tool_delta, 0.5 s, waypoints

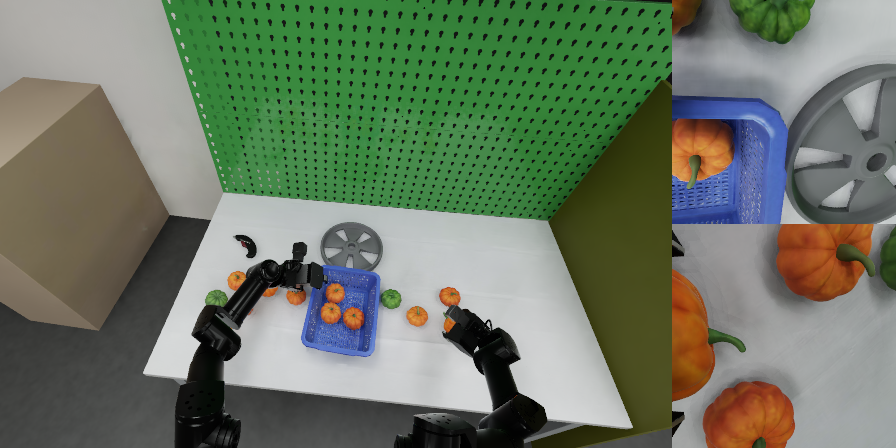R 492 1251 554, -19 79 59, 66 -34 67, 100. L -49 1176 682, 43 86 27, 90 -40 -16, 108. Camera 1280, 2 76 64, 100 -3 0

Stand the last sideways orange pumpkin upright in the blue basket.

R500500500500500500439 L500499500499500501500
